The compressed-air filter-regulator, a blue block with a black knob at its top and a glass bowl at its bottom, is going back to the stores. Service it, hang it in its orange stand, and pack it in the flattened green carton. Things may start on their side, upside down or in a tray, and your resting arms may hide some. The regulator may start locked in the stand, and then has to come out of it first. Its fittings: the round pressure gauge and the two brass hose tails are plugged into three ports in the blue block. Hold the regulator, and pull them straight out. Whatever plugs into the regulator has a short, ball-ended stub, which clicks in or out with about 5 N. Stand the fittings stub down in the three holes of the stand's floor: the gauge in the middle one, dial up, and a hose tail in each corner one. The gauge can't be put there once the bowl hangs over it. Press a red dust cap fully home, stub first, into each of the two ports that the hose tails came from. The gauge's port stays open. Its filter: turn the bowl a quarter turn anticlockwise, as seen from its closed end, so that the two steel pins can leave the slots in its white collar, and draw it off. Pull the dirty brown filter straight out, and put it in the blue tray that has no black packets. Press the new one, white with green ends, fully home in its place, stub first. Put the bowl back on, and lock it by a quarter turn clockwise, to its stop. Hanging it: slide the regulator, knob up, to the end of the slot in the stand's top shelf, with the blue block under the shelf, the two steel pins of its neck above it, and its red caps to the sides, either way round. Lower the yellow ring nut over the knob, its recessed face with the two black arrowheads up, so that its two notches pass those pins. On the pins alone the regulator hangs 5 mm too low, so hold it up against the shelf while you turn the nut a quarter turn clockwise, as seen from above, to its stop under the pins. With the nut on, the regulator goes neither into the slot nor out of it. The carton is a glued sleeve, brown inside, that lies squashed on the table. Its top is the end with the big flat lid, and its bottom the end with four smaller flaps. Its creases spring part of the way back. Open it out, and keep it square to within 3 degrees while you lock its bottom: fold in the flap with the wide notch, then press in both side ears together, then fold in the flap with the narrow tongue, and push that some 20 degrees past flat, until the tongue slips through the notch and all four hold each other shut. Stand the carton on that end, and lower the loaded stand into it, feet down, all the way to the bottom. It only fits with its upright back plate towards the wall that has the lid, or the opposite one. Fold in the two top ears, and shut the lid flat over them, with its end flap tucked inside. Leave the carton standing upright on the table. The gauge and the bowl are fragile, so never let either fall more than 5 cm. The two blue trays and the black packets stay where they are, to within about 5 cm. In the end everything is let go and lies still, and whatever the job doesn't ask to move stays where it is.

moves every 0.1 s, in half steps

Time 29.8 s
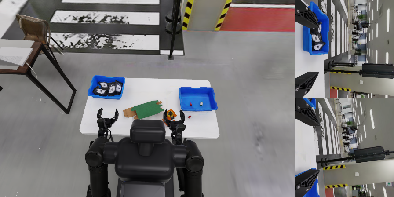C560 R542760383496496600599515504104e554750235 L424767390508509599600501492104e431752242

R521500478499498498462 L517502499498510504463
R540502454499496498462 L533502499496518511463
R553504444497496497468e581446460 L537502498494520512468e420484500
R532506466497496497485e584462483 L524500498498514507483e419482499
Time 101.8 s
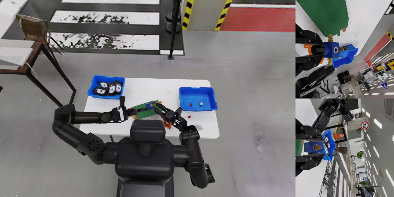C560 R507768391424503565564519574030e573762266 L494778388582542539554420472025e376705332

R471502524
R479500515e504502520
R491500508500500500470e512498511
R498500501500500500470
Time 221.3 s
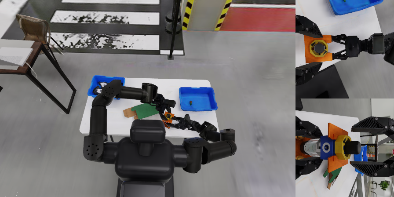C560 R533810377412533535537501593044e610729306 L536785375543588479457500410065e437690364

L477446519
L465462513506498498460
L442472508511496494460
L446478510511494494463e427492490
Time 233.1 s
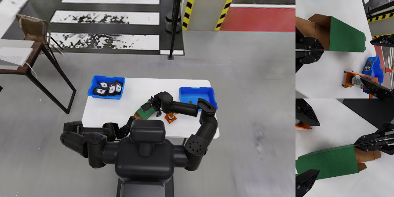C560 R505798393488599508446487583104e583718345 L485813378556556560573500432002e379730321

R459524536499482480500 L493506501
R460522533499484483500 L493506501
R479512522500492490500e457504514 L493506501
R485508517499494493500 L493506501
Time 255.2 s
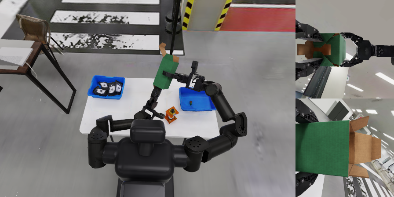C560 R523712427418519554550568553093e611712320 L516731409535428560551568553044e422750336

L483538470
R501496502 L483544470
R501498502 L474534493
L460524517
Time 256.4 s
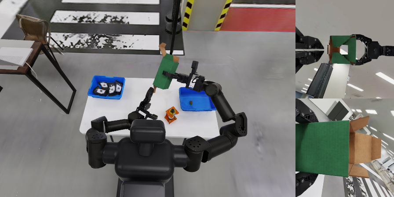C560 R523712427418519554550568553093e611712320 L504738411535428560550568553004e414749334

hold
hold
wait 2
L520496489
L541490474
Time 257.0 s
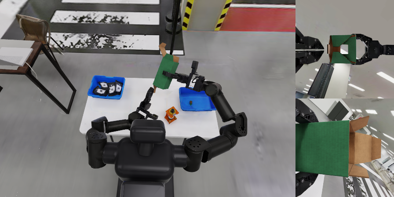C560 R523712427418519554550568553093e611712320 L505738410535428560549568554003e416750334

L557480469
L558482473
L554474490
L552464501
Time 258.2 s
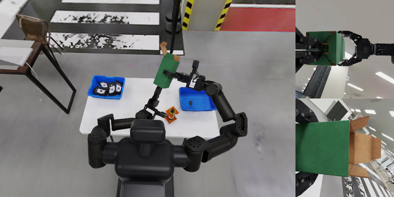C560 R524711428418518555551568554093e611711320 L519728411535429560550569552003e424749338

R495508494 L500496497
R495508494 L499500493
R495508494 L497504490
R497508497 L497508490
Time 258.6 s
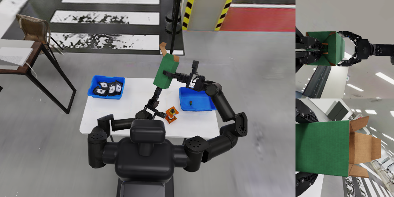C560 R523711427418518554550568554093e611711320 L519728410535428560550569553003e424749337

R499504498 L490518482501502502516
L488526476501502502516
L490532475498500501512
R503496503 L499526480498502501505
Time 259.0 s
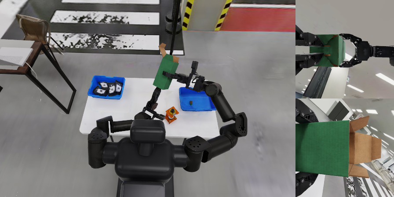C560 R523712426418519553550568553093e611712320 L516731407534428560550568553017e422751335

R503494503 L500522482498502501519
R503494503 L499522483500502503518
R503496503 L500524482500502503513
R503496503 L500522484498502501505
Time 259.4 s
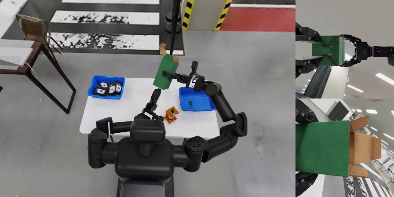C560 R523712427418519554550568553093e611712320 L515734405534427559551568554034e422751334

R501496502 L500522484
L500522484
L500520484
L503514487
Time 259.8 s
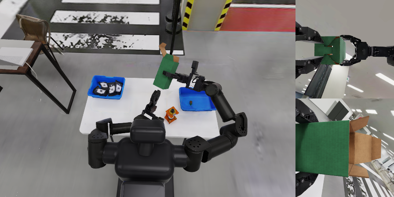C560 R523712427418519554550568553093e611712320 L514736403534428560551568553035e421752333

L505512491
L505510491
L506510492
L506508492
L505508493
L503506495
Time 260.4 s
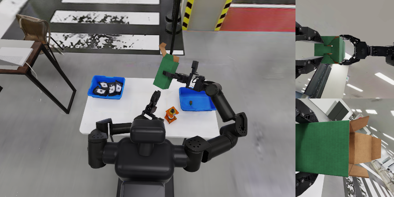C560 R523712427418519554550568553093e611711320 L515736403535428560551568553035e421752332

L502504496
hold
hold
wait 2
L480518485493500501508
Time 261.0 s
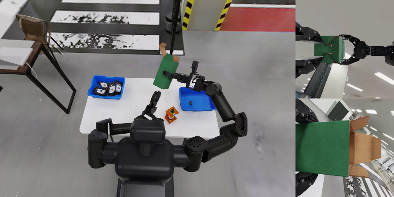C560 R523712427418519554550568553093e611711320 L514737402535428560551569552036e420752332

L460534470487500500508
L457542466487500500506
L448522478476502499500
L437506489465502498500
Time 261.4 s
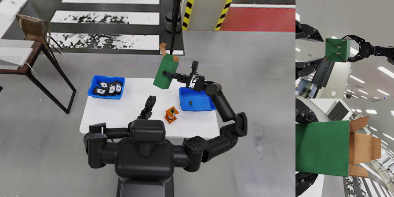C560 R523712427418519554550568553093e611712319 L505744397536439570551576540042e409752326

R489528496505508493490 L438494494468502495500
R480556491510516487490 L445488499473500496500
R471576480507516487490 L449486500476500496500
R471576480507516487490 L449486500476500496500
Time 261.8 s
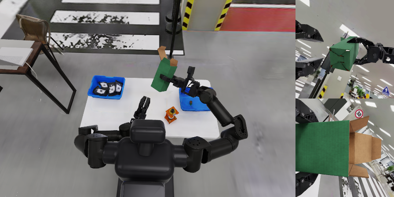C560 R520721426427521565562559551093e613716315 L494744395537454581552582523042e395747320

R469578481506518485490 L449488500476500496500
R471576480506518485490 L450488502478500495500
R467574478507516487490 L450488502476500496500
R468576480507516487490 L450486499476500496500
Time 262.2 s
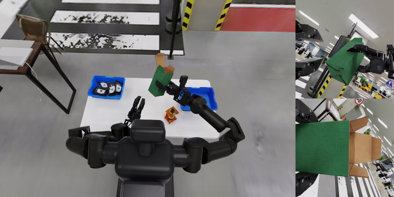C560 R515734424440523577576548545093e611723312 L484743394537470588554584506042e384740315

R467576478506514488490 L450486499479500496500
R468576480506516488490e471558493 L452488501477500498500e450444484
R469576481506518485490e464564493 L452486501477502498500e450436484
R468574480506516488490 L453480502480502498500
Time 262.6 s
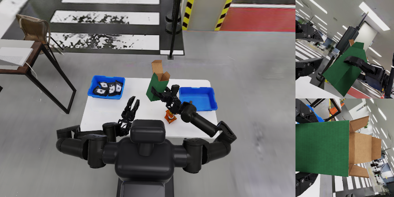C560 R510748422454523585586536537093e605734311 L475743394537486592555583490042e374728311

R469572481507516487490 L452482501477500498500
R469578481506518485490 L453484500476500496500
R469578481506518488490 L456482500479502496500
R469578481506516488490 L462484500480502498500
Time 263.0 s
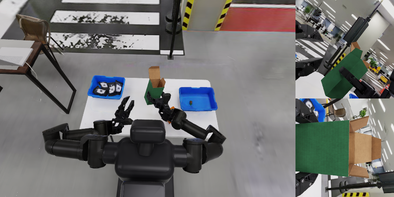C560 R505760420468521593593525526093e595745311 L465743393538503592556578474042e366714306

R470580483506518485490 L466484502479500499500
R472578484506518485490 L470482501480500498500
R469578481506516485490 L483480501482502497500
R472578482506518485490 L494484502477502498500
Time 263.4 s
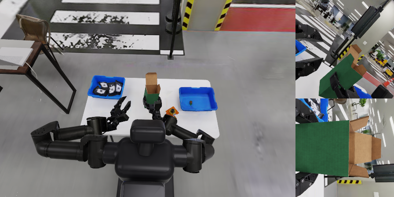C560 R500774418484517597598513514093e583754309 L460744391539521590557571459043e363702302

R472578482506518485490e424546479 L500482503480502498500
R473578483506518485490e421542476 L515480503483502498500
R476582483504518486490 L531488500480502498500
R476578483506516485490 L544482500481502495500
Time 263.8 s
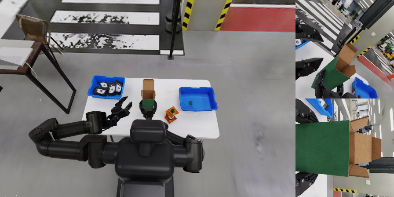C560 R495787415499511599600503501093e567762307 L464745390540536584557562446043e364702307

R481568487504510489490 L558482502479502496500
R490558490501506494490 L572482503479502496500
R498548494 L576478505483504495500
R496536495 L575482506483504495500e565532602
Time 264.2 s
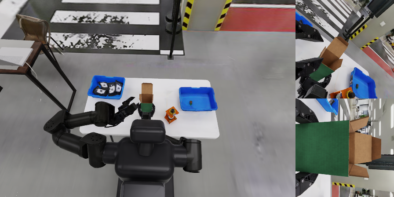C560 R494797414504510599600500496093e558764306 L477745389542550576557551435043e374713325

R497526497 L575488506479502496500e572516598
R497520497 L574496499476502496500
R496518495 L576498498476502496500
R496516495 L573502497476502499500
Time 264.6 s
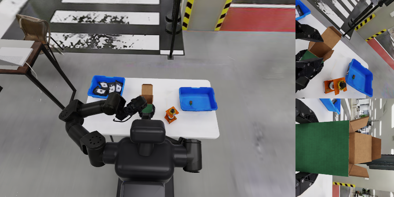C560 R494800414504510599600500496093e557764306 L492745388543562566557537427043e389715342

R496514495e499496511 L574502496476502499500
R496510495e503496513 L573508497477502498500
R496504498 L573514495477502498500
R500504497 L572516493477502498500
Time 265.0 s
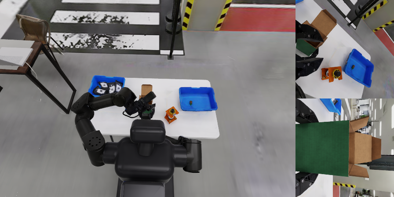C560 R493801414503510599600500497093e556764307 L506747387545571554557524421043e402714352

R500504497 L544508497486500499500
R500504497 L542516497489500499500e532492517
L556528496486500499500e544496519
L565534491483502498500
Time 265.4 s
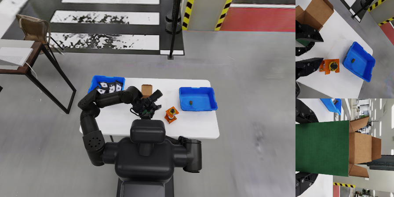C560 R493801414503510599600499497093e557764307 L517752386546576546556515419043e411714356

Re504496512 L540520496489502499500
Re506494513 L537526495492500499500
L547540495489500499500
L557552487487502500500
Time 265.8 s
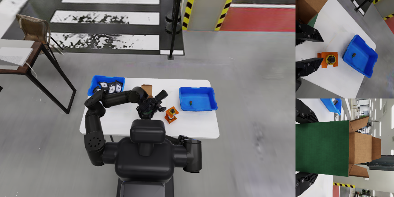C560 R493801414503510599600499497093e557763309 L526758385547579540556508417043e419716358

L535532495493500501500
L535532492493500498500
L542538494493500498500
L542544489492500499500
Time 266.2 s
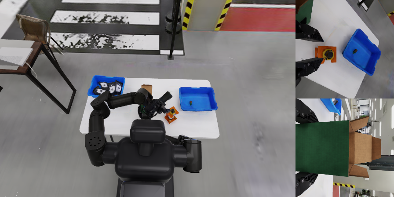C560 R493801414503510599600499497093e557763309 L533766384547581536556504417043e426719358

L535534492492500499500
L520518496e514492504
Re504494512 L514514501e509488505
Re503494513 L513516507
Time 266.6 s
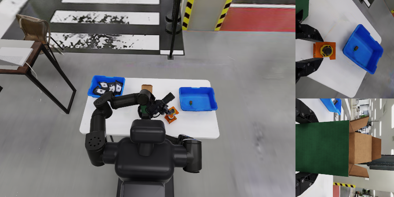C560 R493801414503510599600499497093e557763310 L537771383547582533556502417043e429720359

L512518506
L514514501
L513512503
L511512501
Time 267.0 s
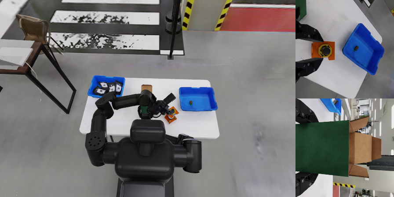C560 R493801414503510599600499497093e558762311 L539774384547582533556502417043e431720359

L510512502
L511512501e507488505
L508506501e505486506
hold
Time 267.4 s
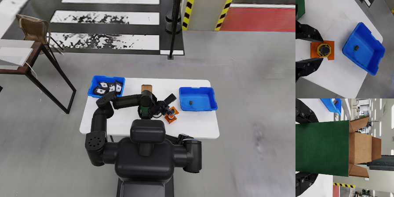C560 R493801414503510599600499497093e558762311 L541776385547582533556502417043e432720359

hold
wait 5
L516522507497500500500
L531544516
L527548517
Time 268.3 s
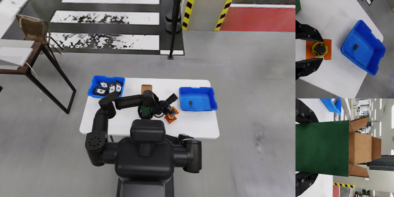C560 R493801414503510599600499497093e558762311 L545781387548582532555500417043e435720359

L520542512
L509522508500500500460
L501508502500500500460
L498500501500500500467
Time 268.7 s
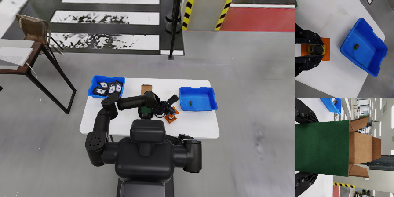C560 R493801414503510599600499497093e558762311 L547784388548582532555500417025e438721358

L498502501500500500475
L498502501500500500475
L498500501500500500475
L498480501
L498460501
L503444503
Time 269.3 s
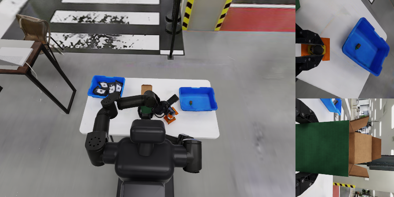C560 R493801414503510599600499497093e558762311 L546782387546583531555500416025e438720359

L509430511e496458514
L509450511e496466511
L504476512
L500496503
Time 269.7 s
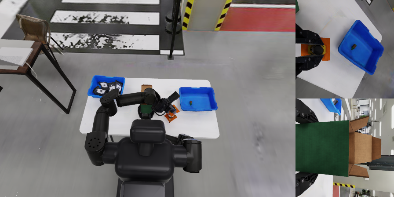C560 R493801414503510599600499497093e558762311 L547776388547582531555500417025e438715361

L501492504
L503492503
L503492503
L503492503
L503492503
L503494503
L503496503
L501496502
L501496502
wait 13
L497456503
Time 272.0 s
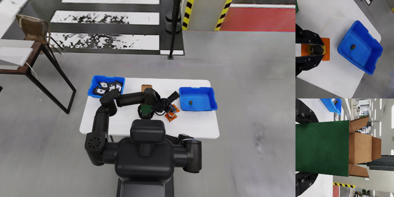C560 R493801414503510599600499497093e558762311 L546774388547582531555500417025e437714361

L493412504
L495386509502504499490
L492390509
L490392510502502499490
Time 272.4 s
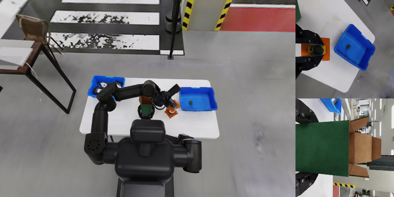C560 R493801414503510599600499497093e558762311 L545753388548582530554499416025e437702363

L490392510502504499490e491410508
L480394514503506500490e484404503
L465402521504508502490
L445424527503516503490
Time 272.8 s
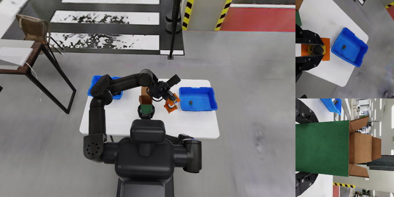C560 R493801414503510599600499497093e558762311 L540733390551582527547500412025e433687364

L434428533501520502490
L428452538501520502490
L433472534502518499490e448472490
L443486526500516500490e449472488
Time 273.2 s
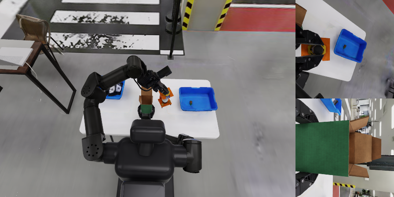C560 R493801414503510599600499497093e558762311 L528723395555581519533500406025e424681362

L437494528503518503490
L432504527501520504490
L439500527501516502490e446478482
L441498525501516502490e444466476
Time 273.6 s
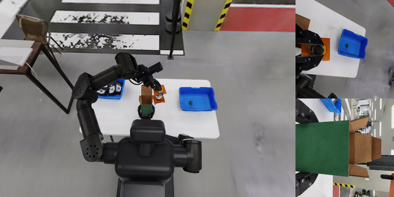C560 R493801414503510599600499497093e558762311 L516721400557581511518500402025e415678359

L429506530501520504490
L432512530501516504490
L433510526501516504490
L432510524498518504490
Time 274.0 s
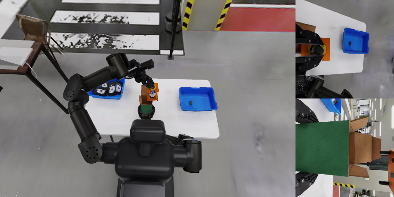C560 R493801414503510599600499497093e558762311 L504721404557582503503501400025e406675355

L432510530500516503490
L452528524500508503490
L470540514498504504490
L481544505
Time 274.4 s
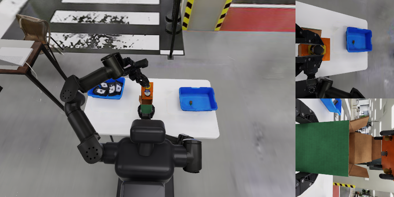C560 R493801414503510599600499497093e558762311 L496724408557582499495502400025e401676353

L485530504
L490526503
L494526502
L491530502
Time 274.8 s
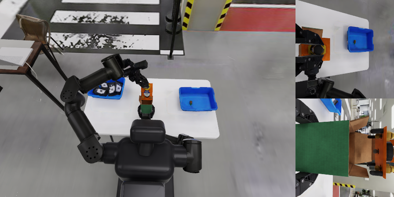C560 R493801414503510599600499497093e558762311 L496727409557582499496502400025e401677353

L491528502
L493526501
L493526501
L493524501
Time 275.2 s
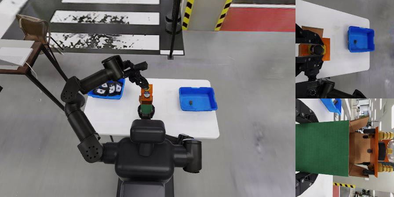C560 R493801414503510599600499497093e558762311 L496730409557583499496502400025e400679353

L493520501
L493514501
L493512501
L493512501
L493512501
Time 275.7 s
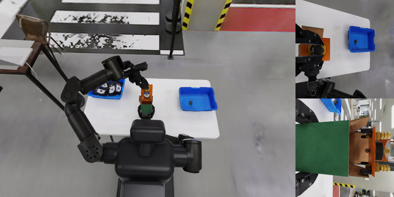C560 R493801414503510599600499497093e558762311 L495731409556583499496502400025e400679353

L493512501
L496508501
L498504501
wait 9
L499504498499502498490
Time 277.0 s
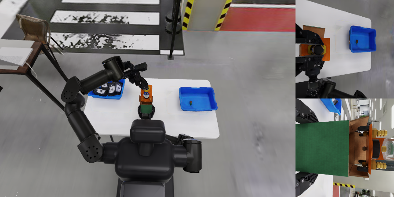C560 R493801414503510599600499497093e558762311 L495733409556583498496501400025e400680353

L496508498
L495512497
L493512498499502498490
L497512497
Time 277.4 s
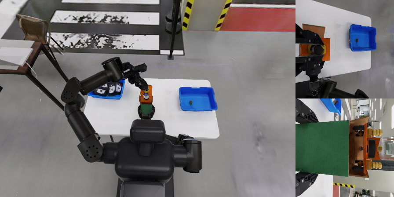C560 R493801414503510599600499497093e558762311 L494735408557582497494500400025e399681353

L497514500
L498510501
L498510501
L500512500
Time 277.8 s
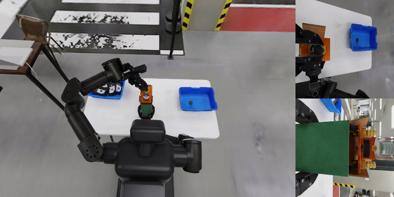C560 R493801414503510599600499497093e558762311 L494737408557582497494500400025e399682353

L499510498
L499510498
L498512501
L497512500
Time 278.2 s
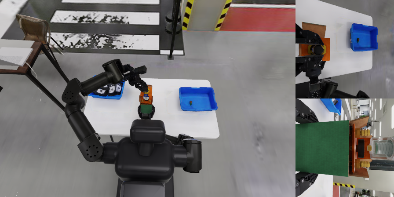C560 R493801414503510599600499497093e558762311 L494740408557582497494500400025e399683353

L497512500
L500512500
L500510500
L499510498
